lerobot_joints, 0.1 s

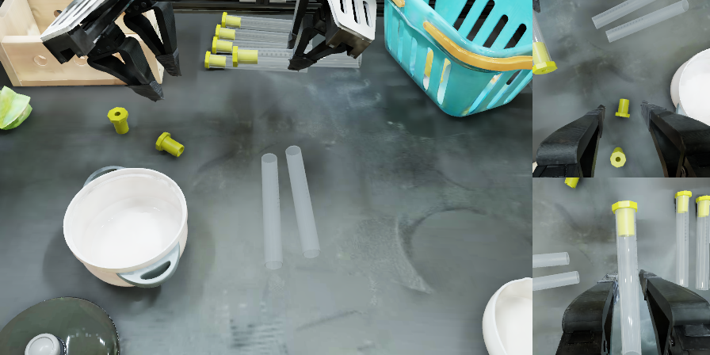R joints -26 7 22 15 32 -36, 171 -39 103, 9 50 -86, 100 -1 10, 18. L joints 28 -4 33 -32 42 65, 111 102 112, -16 -48 -86, -95 30 0, 34. Camera -266 1 426, 62 -2 -78, 0 -100 2
{"right_j1.pos": -26.2, "right_j2.pos": 6.9, "right_j3.pos": 21.6, "right_j4.pos": 15.0, "right_j5.pos": 32.2, "right_j6.pos": -36.4, "right_grip.pos": 28, "left_j1.pos": 28.1, "left_j2.pos": -3.7, "left_j3.pos": 32.8, "left_j4.pos": -31.5, "left_j5.pos": 42.4, "left_j6.pos": 64.7, "left_grip.pos": 52}

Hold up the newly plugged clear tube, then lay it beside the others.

{"right_j1.pos": -28.5, "right_j2.pos": 13.5, "right_j3.pos": 17.5, "right_j4.pos": 15.1, "right_j5.pos": 29.1, "right_j6.pos": -38.3, "right_grip.pos": 0, "left_j1.pos": 29.7, "left_j2.pos": -5.0, "left_j3.pos": 37.6, "left_j4.pos": -29.3, "left_j5.pos": 39.4, "left_j6.pos": 70.7, "left_grip.pos": 51}
